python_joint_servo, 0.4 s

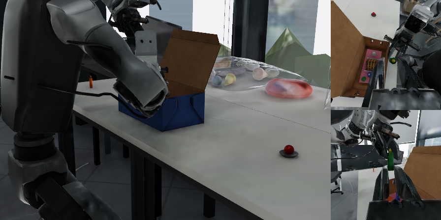R joints -28 -59 60 -22 47 -37 10, 223 -2 174, 39 88 26, 91 -41 0, 10. L joints -73 66 -32 -21 -79 64 -38, 233 16 199, -2 -79 -62, -98 -12 18, 23. Camera -313 -909 326, 54 80 -27, 83 -56 0
right.servo_j([-0.480, -1.038, 1.046, -0.386, 0.815, -0.640, 0.168])
right.gripper.move(0.010)
left.servo_j([-1.277, 1.160, -0.563, -0.374, -1.381, 1.119, -0.664])
left.gripper.move(0.023)

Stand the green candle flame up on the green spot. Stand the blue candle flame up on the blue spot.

right.gripper.move(0.000)
left.servo_j([-1.279, 1.149, -0.573, -0.375, -1.371, 1.115, -0.670])
left.gripper.move(0.022)
